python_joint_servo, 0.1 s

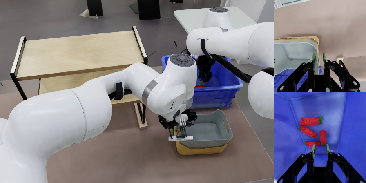R joints 6 18 -9 -102 2 120 -86, 632 -435 83, -1 2 -100, 99 -12 -2, 43. L joints -53 35 -8 -77 2 115 127, 371 -236 93, -2 -8 -100, 11 99 -9, 32. Camera -69 -11 806, 68 -11 -73, -16 -99 0
right.servo_j([0.101, 0.320, -0.151, -1.778, 0.030, 2.095, -1.499])
right.gripper.move(0.043)
left.servo_j([-0.921, 0.603, -0.135, -1.345, 0.033, 2.012, 2.210])
left.gripper.move(0.032)

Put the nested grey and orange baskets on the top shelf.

right.servo_j([0.117, 0.242, -0.150, -1.817, 0.004, 2.043, -1.486])
right.gripper.move(0.042)
left.servo_j([-0.921, 0.620, -0.136, -1.360, 0.043, 2.047, 2.214])
left.gripper.move(0.000)
